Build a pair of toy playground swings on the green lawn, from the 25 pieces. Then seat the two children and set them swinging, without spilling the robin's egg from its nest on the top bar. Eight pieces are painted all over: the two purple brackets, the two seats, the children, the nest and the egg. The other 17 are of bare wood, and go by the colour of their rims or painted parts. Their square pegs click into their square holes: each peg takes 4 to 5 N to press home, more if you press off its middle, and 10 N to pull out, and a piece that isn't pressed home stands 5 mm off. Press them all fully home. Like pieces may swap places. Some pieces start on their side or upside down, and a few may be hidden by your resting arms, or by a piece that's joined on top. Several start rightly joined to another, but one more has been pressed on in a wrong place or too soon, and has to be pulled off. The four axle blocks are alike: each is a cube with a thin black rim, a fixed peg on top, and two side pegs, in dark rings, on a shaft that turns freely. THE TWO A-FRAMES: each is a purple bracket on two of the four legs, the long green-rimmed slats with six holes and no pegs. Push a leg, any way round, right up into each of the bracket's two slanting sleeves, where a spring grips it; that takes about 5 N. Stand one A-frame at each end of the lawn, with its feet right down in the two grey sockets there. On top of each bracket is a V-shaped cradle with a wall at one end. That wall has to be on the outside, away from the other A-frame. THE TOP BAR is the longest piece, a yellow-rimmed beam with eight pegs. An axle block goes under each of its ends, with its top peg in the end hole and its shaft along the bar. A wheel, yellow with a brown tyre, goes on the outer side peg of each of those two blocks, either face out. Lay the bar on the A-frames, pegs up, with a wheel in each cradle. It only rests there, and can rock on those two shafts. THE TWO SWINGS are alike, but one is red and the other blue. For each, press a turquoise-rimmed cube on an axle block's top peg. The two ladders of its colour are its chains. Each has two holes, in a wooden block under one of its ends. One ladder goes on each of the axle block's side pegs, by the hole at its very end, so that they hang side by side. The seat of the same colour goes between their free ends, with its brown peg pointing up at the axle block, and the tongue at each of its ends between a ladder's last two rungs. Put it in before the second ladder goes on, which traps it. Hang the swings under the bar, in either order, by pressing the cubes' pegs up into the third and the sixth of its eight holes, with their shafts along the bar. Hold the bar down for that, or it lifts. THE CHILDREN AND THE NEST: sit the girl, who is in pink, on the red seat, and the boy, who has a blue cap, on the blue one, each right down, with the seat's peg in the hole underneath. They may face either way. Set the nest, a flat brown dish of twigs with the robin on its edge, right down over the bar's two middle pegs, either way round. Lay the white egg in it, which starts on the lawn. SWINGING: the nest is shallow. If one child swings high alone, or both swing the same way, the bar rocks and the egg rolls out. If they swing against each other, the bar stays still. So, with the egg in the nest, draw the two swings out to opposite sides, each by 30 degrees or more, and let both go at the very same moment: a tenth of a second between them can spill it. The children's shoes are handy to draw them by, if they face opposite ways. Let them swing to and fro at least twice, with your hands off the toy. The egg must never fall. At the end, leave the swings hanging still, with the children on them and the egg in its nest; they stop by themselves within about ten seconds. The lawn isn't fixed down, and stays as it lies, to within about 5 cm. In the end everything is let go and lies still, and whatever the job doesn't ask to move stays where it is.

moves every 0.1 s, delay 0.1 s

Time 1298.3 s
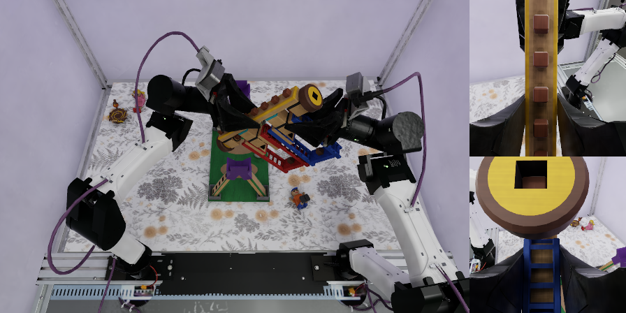C560 R525629347405481526526501596032 L511633349596486474474500403031

R502524518486504498490 L501493478508508499490
R502524518486504498490 L501493478508508500490
R502524518486504498490 L501493478507508500490
R502524518486504498490 L501493478508508499490
R502524518486504498490 L501492478508508499490
R502524518486504498490 L501492478508508499490
R502524518486504498490 L501493478508508499490
R502524518486504498490 L501493478508508500490
R502528518484504498490 L500487478509506498490
R502533517482503497490 L499481479511505496490
R502536517481502496490 L497477481513503494490
R502538516480502496490 L495473482514502493490
R502540516479501496490 L494471483514501493490
R502540516479501496490 L493471483514501493490
R502542515478501495490 L493468484515500492490
R501544515477500495490 L492465484516500491490
R501546514476500495490 L491462485517499490490
R502548514475500495490 L490459485518498489490
R502548514475500495490 L490459485518498489490
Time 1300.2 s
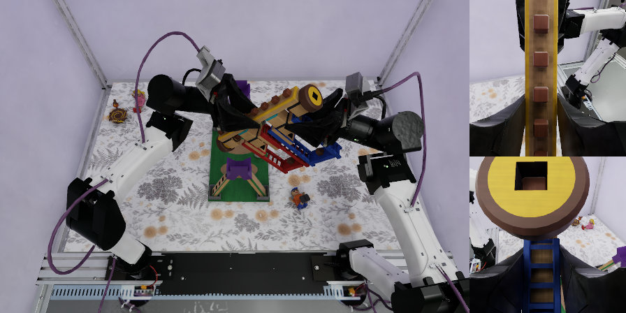C560 R525629347405481526526502596032 L511633349596487474474499403031

R501548514475500495490 L490459485518498489490
R501548514475499495490 L491459484518498489490
R501548514475499495490 L491459484518498489490
R502548514475500495490 L491459484518498489490
R501548514475499495490 L491459484518498489490
R501548514475499495490 L491459484518498489490
R501548514475499495490 L491460484517498489490
R501548514475499494490 L491462485517498489490
R501551515473500494490 L492464486515499490490
R500552515472499494490 L492466486514499491490
R500552515471499494490 L492466486513499491490
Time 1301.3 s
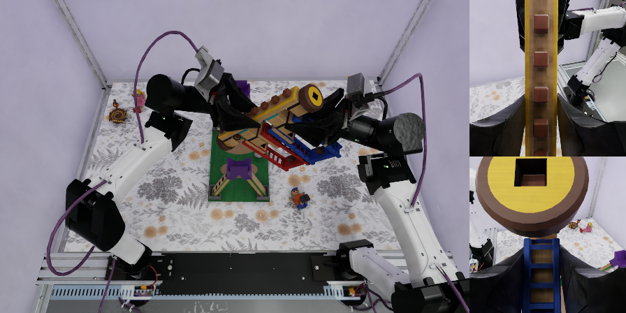C560 R525628346405480525526498597032 L511632349596486474474503403031

R500552515471499494490 L492466487513499491490
R500552515471499494490 L492466486513499491490
R500552515471499494490 L492466486513499491490
R500552515471499494490 L492466486513499491490
R501550513472499495490 L492466486513499491490
R501547510473499495490 L492466486513499491490
R501545510474499495490 L492466487514499491490
R501544510473499495490 L492467487514499491490
R501544510473500495490 L492467487513499491490
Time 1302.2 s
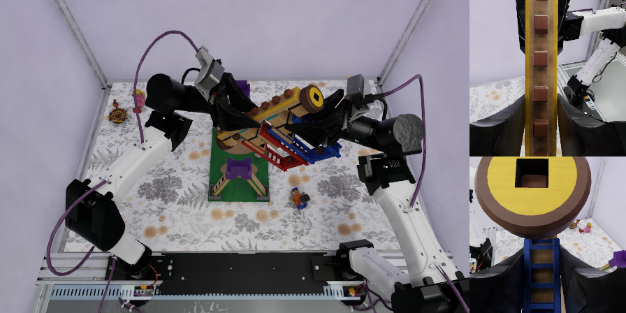C560 R525628346405480525526497597032 L511632349596486474474503403031

R501545510472500495490 L492468487513499491490
R500545510472500495490 L492469487513499491490
R500545510472499495490 L492469487513499491490
R500545510472499495490 L492469487513499491490
R500545510472499495490 L492469487513499491490
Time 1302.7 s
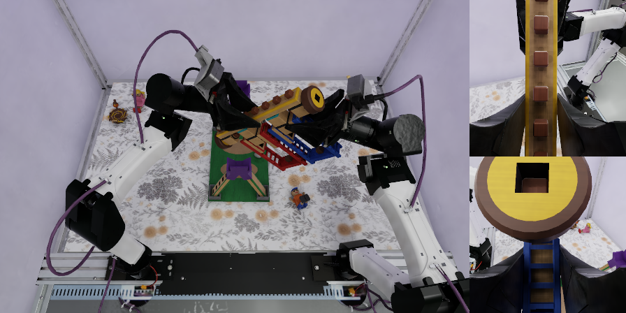C560 R525628346405480525526496596032 L511632349596486474474503403031

R500545510472499495490 L492469487513499491490
R500545510472499495490 L492470487513499491490
R500546510471499495490 L493472488512499491490
R500547511470500495490 L493474489512499492490
R500547512470500495490 L494477490511499492490
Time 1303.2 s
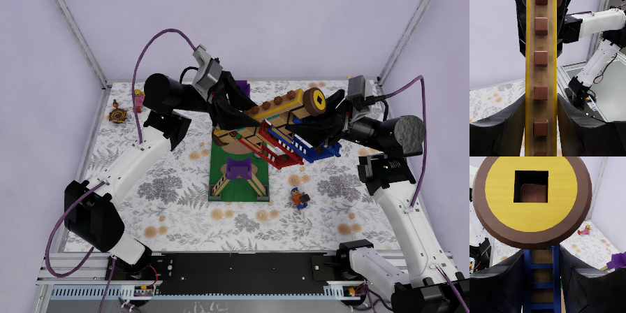C560 R525627346405479524525494597032 L510630348595486474474506404031

R500548512470500495490 L494478491510499493490
R500548513469500495490 L494479491510499493490
R500548513469500495490 L495480492509499493490
R500548513469500495490 L495481492509499493490
R501548514469500495490 L495481492509499494490
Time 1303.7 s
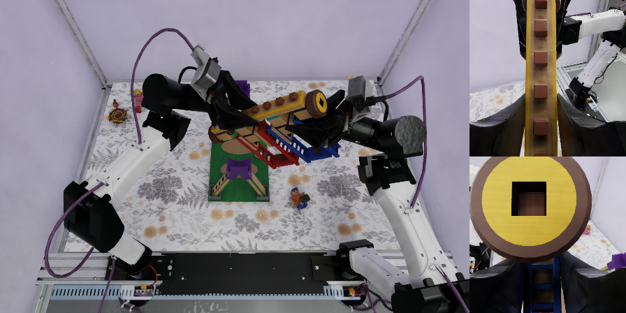C560 R525627345405479523525494597032 L510629348595485474474507404031

R501548514469500495490 L495481492509499494490
R501547514469501495490 L495482493508499494490
R501548514469501495490 L495482493508499494490
R501548514469501495490 L495483493508499494490
R501548514469501495490 L495483493508499494490
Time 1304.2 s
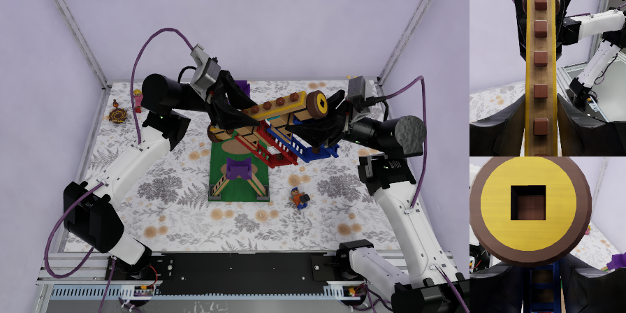C560 R525627345405479523525493597032 L510628347595485473474508404031

R501548514469501496490 L495483493508499494490
R501548514468501496490 L496483493508499494490
R501548514468501496490 L496483493508499494490
R501548514468501496490 L496484493508499494490
R501547514468501496490 L496484493508499494490
R501547514468501496490 L496484493508499494490
R501548514468501496490 L496484493508499494490
R501548514468501496490 L496484493508499494490
R501547514469501496490 L496484493508499494490
R501542513472501496490 L496486494507499495490
R501537511475501497490 L496488495506499496490
R501533510478501497490 L497489496505500496490
R501529509480501497490 L497491496505500497490
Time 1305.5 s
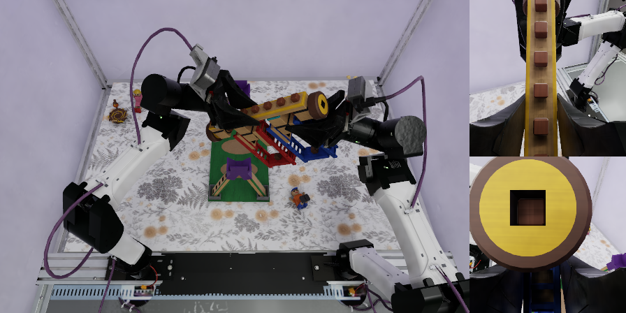C560 R525627345405479523525492597032 L510628347595485474475508404031

R502529510481501497490 L497492497504500497490
R502527510481501498490 L498495498503500498490
R501525509483501498490 L498496499502499498490
R502524509483501498490 L498498500
R502523510483501498490 L498500501501499499490
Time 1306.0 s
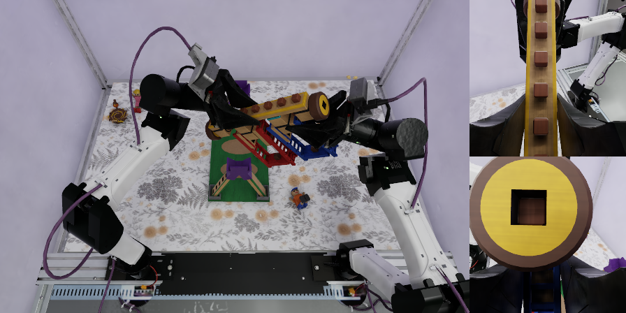C560 R525626344405478521524488596032 L510626346595484473474510404031

R502522510484501498490 L499502502
R502523511483502498490 L499503503
R502524512482502498490 L499504504
R502525513481502498490 L499504505
R502525513481502498490 L499504505
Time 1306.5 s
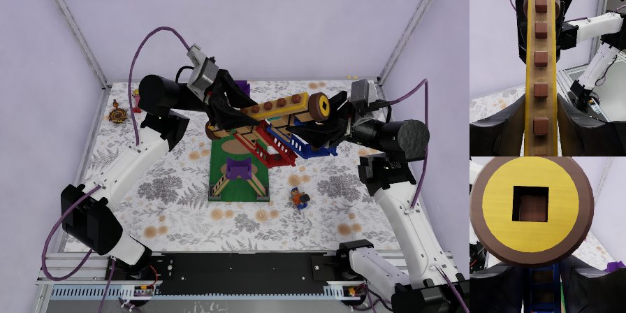C560 R525625343405477520523486596032 L510625345595484473474512404031

R502525513481502498490 L499504505
R502525513481502498490 L499504505
R502525513481502498490 L499504505
R502525513481502498490 L499504505
R502525513481502498490 L499505505
R502525513481502498490 L499505505
R501522510482502499490 L500509508497499501490
R500519508483501499490 L501514511496499503490
R499517506484500499490 L504518511494499504490
R498515505485500499490 L506523512492500505490
R498514504486500499490 L507525513491500505490
R498513503486500499490 L508528514490500506490
R498513504485500499540 L508528514490500506490
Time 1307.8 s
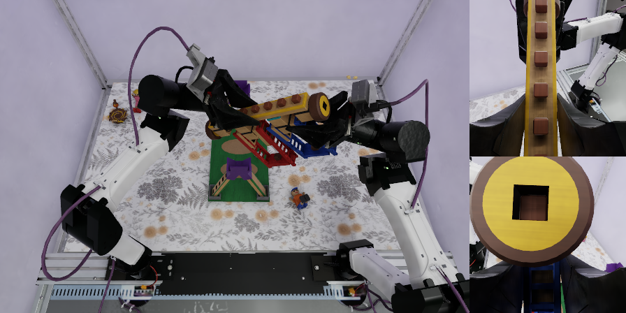C560 R525625343405477519523485596032 L510625345595484472474513404031

R498514505485500499540 L508528514490500506490
R498515506485500499540 L508528514490500506490
R498514506485500499508 L508530515490500506490
R499513505485500499500 L510533518489500507490
R499513505486500499500 L511535520488500507490
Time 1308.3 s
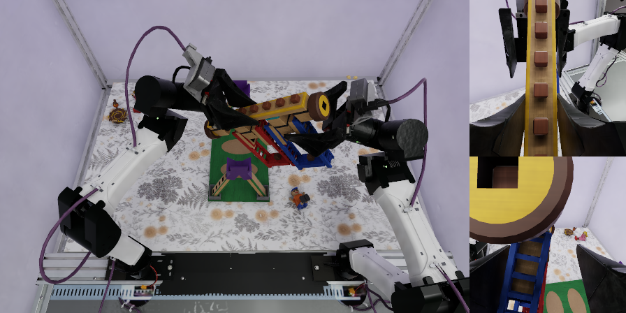C560 R525625344405478520523486596075 L509623344594483472475515405031

R499513505486500499500 L511536520487500507490
R498513504486500499500 L511536520487500508490
R498513504486500499500 L511537520487500508490
R498513504486500499500 L511537520487500508490
R499513504486500499500 L511537520486500508490
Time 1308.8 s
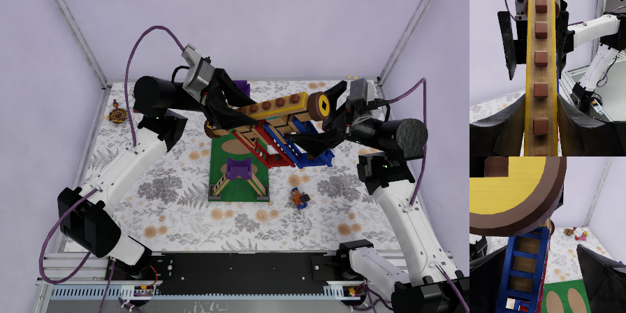C560 R525625344405478520523486596075 L509622344594483472475516405031

R499513504486500499500 L511536520487500508490
R499512504486500499500 L510535519487500507490
R499512504486500499500 L510533519488500507490
R499512504487500499500 L509532518488500507490
R503508503488502500500 L509531517488500507490
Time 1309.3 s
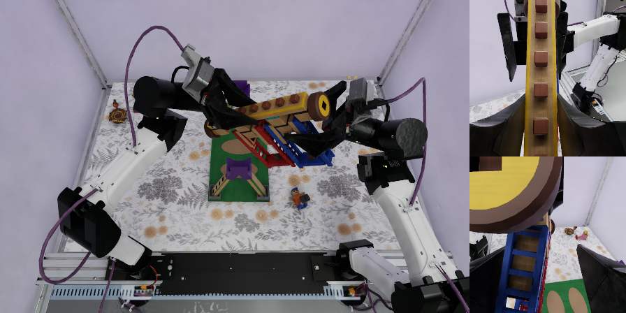C560 R525626344404478520523487596075 L509622344594482472475517405031

R507503502490504501500 L509531517489500507490
R512502500491507502500 L508530518489500506490
R516501498493509502500 L507530520489499506490
R519502496494511502500 L508530520489499507490
R520503497494513503500 L508530520488499507490
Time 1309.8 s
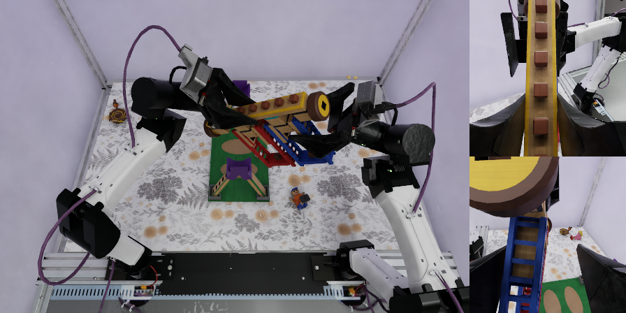C560 R529623342406476524529483594075 L508621343594482471475520405031

R521505499493515504500 L508530520488499507490
R522506500493516504500 L508531521488499507490
R522507501493517505500 L508532522488499507490
R522508502494517505500 L509532522488499507490
R516509505492513504500 L509533523488499507490
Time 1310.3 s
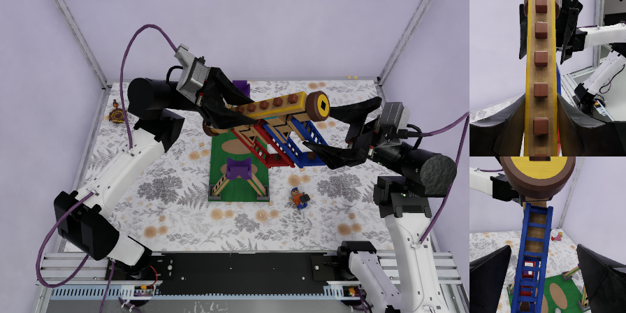C560 R537620335412470537544474586075 L508619341594481471475522406031

R515511508491512504500 L509532522488499507490
R514512509491511505500 L509531522488499507490
R514512507492511505500 L509531523488499507490
R513510505492511505500 L508531523488499507490
R512509506492510505500 L509532523488499507490
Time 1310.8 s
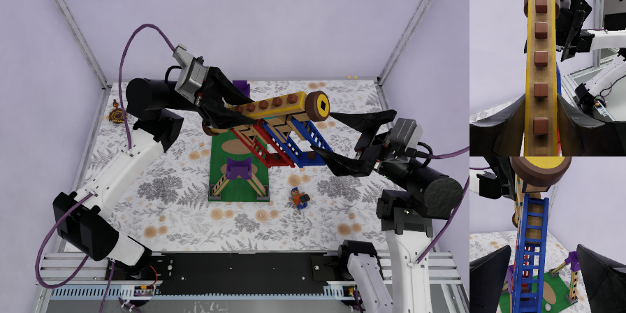C560 R541620333417468545554472580075 L507618341594481471475523406031

R512510507492510505500 L509532523488499507490
R512511508492510505500 L509532523488499507490
R512512508491509505500 L508531522488499507490
R510511510491507505500 L509531523488499507490
R508511511490506505500 L509532523488499507490
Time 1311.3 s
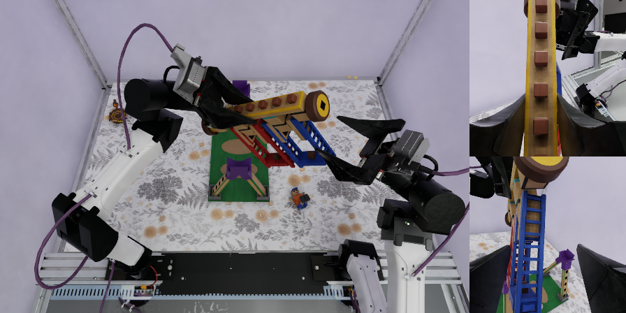C560 R543620331421465550560468574075 L507617340594481470475525406031

R506511512489504505500 L510533525487499507490
R505510511489503505500 L510535525487499508490
R505510510489503505500 L510535526486499508490
R505510510490503505500 L510536526486499508490
R505510510490503505500 L510536526486499508490
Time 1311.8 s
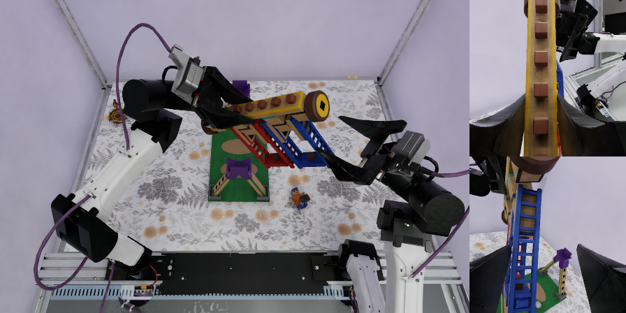C560 R543620332421465551561469573075 L507616340593480470476526407031

R505510510490503505500 L510536526486499508490
R505510510490503505500 L510536526486499508490
R505510510490503505500 L510536526486499508490
R504510509490502504500 L511535525486499508490
R503509507491502503500 L511535524486500508490
R502508506492501502500 L511535524486500508490
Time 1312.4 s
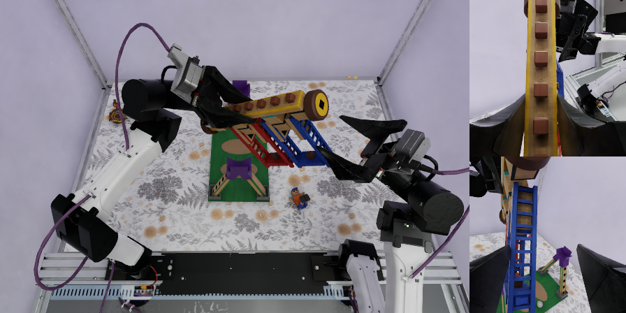C560 R544621333423465553563473573075 L506616340594480471476526406031

R501507504494500502500 L511535524486500508490
R501506503495500501500 L511535524487500508490
R500505503495500501500 L512535524487500508490
R500505503496500501500 L511534522488500507490
R500504502495500501500 L509530519489500507490
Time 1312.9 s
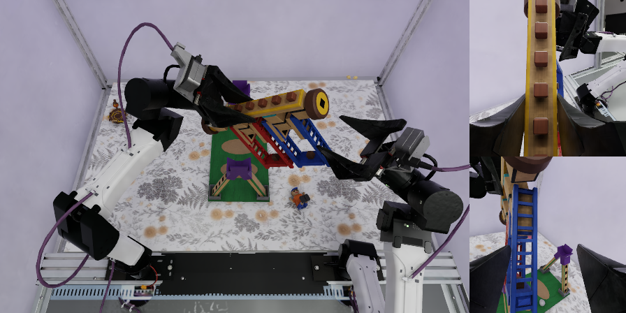C560 R545622334424465555564475573075 L507618342594481471476523406031

R501504502496500501500 L508528516490500506490
R500504502496500500500 L508528516490500506490
R500504501496499500500 L508528516490500506490
R499504501496499500500 L508528516490500506490
R500504501496499500500 L507528516490500506490
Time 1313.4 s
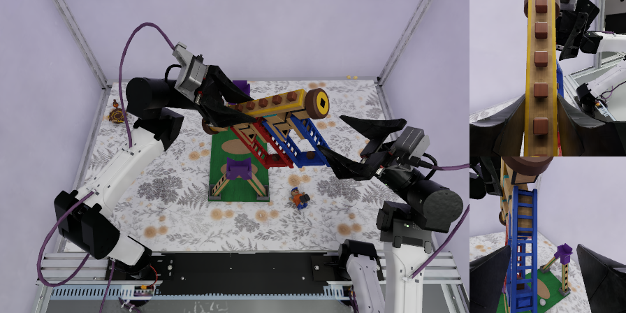C560 R545622334424465555564476573075 L507618342594481471476522406031

R499504501497499500500 L507527515490500506490
R499504501497499500500 L505521512492500505490
R499504501497499500500 L503513507495500504490
R499504501496499500500 L501509504496500503490
R499504501496499500500 L501509504497500502490
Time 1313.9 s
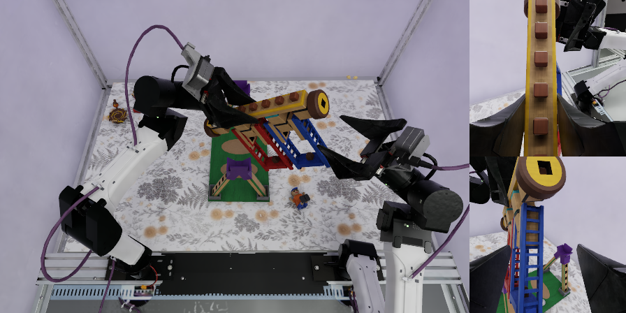C560 R545622334424465555564476573075 L509623345595482473475515404031

R499504501497499500500 L501508503497500502490
R499504501496499500500 L501508503
R500504501496499500500 L501508503
R499504501496499500500 L501507507497497501490
R498504500497498500500 L501506510496494501490
R498504500497498500500 L500504518493487500490
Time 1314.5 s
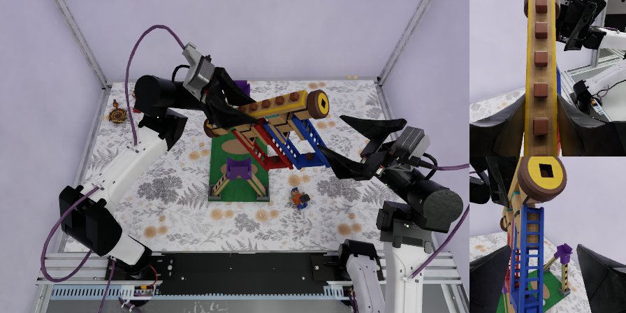C560 R545622334424465555564476573075 L509624346595483473475513404031

R498504500496499500500 L498499524493480498490
R498504500497499500500 L498494527492475497490
R499504500496499500500 L497490527493472496490
R499503500497499500500 L497491528493471496490
R499503500497499500500 L498493528493471496490
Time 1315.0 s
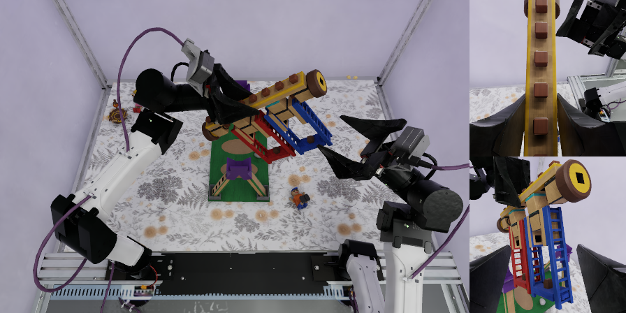C560 R545622334424465556564476573075 L508623354598480500500501400031

R498503500497498500500 L499495526493472497490
R498503500497499500500 L499496523493473497490
R499503500497499500500 L499495518494474497490
R499503500497499500500 L497491515496475496490
R499503500497499500500 L496488512497477496490
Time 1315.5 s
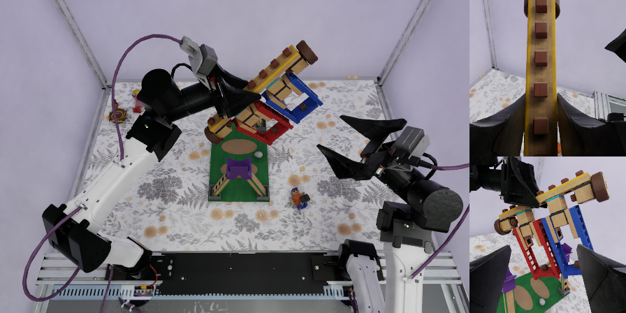C560 R545622334424465556564476573075 L509625364592483536534486407031

R498503500497498500500 L495484510498478495490
R498503500497498500500 L494482508499479495490
R499503500497499500500 L494478505500479494490
R498510505494498499500 L494473502500480493490
R497518511491498498500 L493468501501481492490
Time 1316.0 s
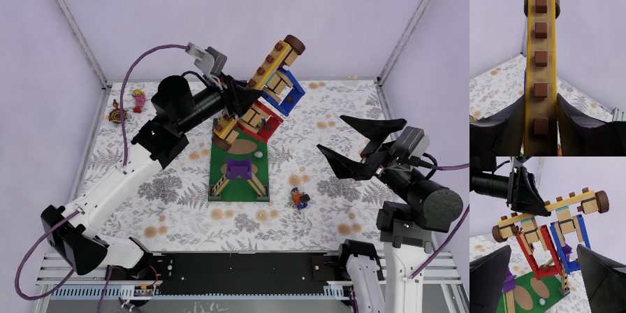C560 R545622334424466556564476573075 L509632370577493563560475424031

R495530520489497497500 L493464499502483491490
R494540527488497497500 L493460498503485489490
R496545533487498497500 L495460498503487489490
R497547536488500497494 L497464498502488489490
R497544534490500497494 L499467498501489489490
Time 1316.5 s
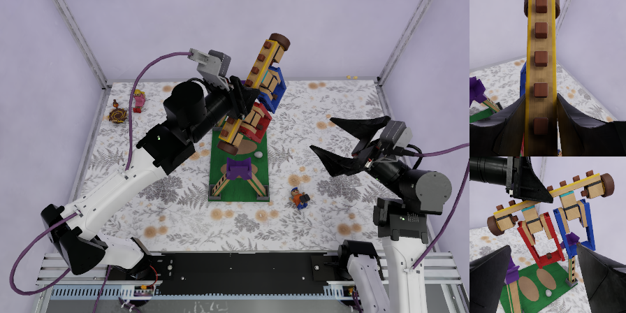C560 R543634342422474557562483577074 L506632372560499580576472442031

R495542531492499497495 L502471499500489489490
R495541530493499496500 L503477501498490491490
R495537529495499496500 L503481502496489492490
R494534527497499496500 L502482503496489492490
R494534526498498496493 L502485503496490493490
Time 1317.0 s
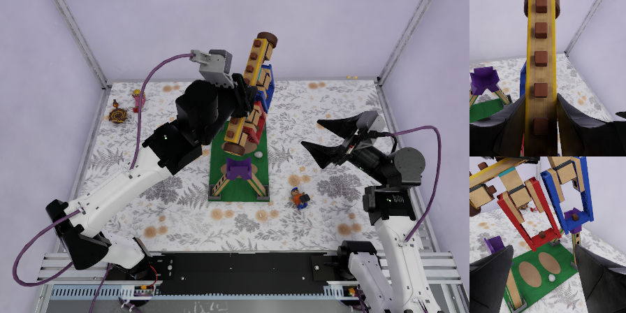C560 R542651355421484560561493579069 L505634375544506590586468460031

R493533525499498496493 L502488503495490495490
R493532525499497496495 L502491504495491496490
R492531524499497496500 L502494506494491497490
R492531524499497496500 L502498507494492499490
R492529522499497496500 L502499507494493500490
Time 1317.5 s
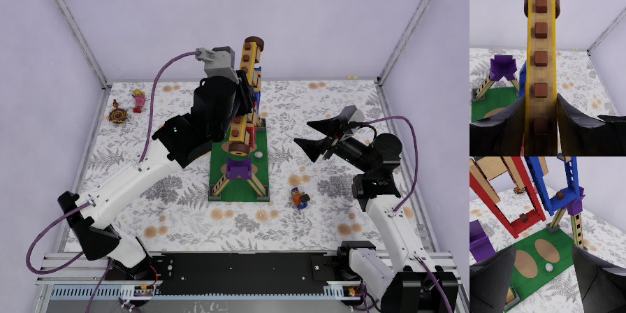C560 R541668367421494561561500579063 L503639378527519594593470479031

R493522517499496496500 L502504509493494502490
R493518515499496496500 L501508510492494504490
R494508508500496497500 L502510510492495506490
R493499503503496498500 L501513511492495507490
R494490499505496499500 L499513511492495507490
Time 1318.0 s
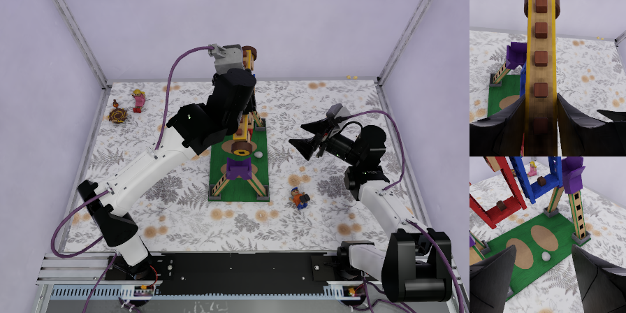C560 R540678373421502561561504579063 L502647382515533593598481491031

R494488498505496499500 L497512511493496506490
R494488498505496499500 L498509510495497505490
R494488498505496499500 L497508509496498505490
R494488498505496499500 L499506508497498504490
R494488498505496499500 L501504508498499503490
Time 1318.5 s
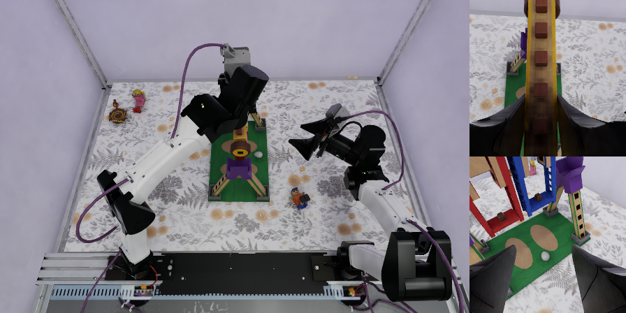C560 R540678373421501561561503579063 L500656386505545589600494498031

R494488498505496499500 L501504507499499503490
R494488498504496499500 L501503507499499502490
R494489498504496500500 L501502507500500502490
R494488498504496500500 L502500507
R494488498504496500500 L502497506502500500490
